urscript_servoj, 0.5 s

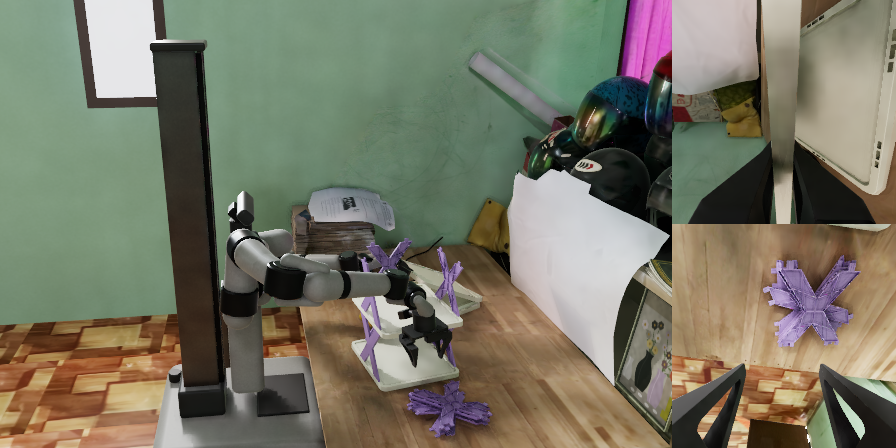R joints -85 68 -78 -102 1 10 -71, 487 -275 198, 11 -2 -99, 96 26 10, 72. L joints 3 56 2 -129 -44 39 -40, 601 373 143, 84 25 -48, -46 -13 -88, 14. Torso joints 48. Base. Camera 69 -1648 1079, 12 93 -34, 99 -13 0
servoj([-1.4812, 1.1851, -1.3555, -1.7887, 0.0179, 0.1812, -1.2336]) # right
rq_move(50) # right
servoj([0.0523, 0.9855, 0.0377, -2.2589, -0.7674, 0.6786, -0.6906]) # left
rq_move(216) # left
set_torso([0.048])
set_base([0.000, 0.000, 0.0000])

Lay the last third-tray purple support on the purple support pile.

rq_move(49) # right
servoj([-0.0560, 0.9994, -0.0423, -2.1844, -0.7165, 0.6765, -0.9332]) # left
rq_move(102) # left
set_base([0.000, 0.000, 0.0002])
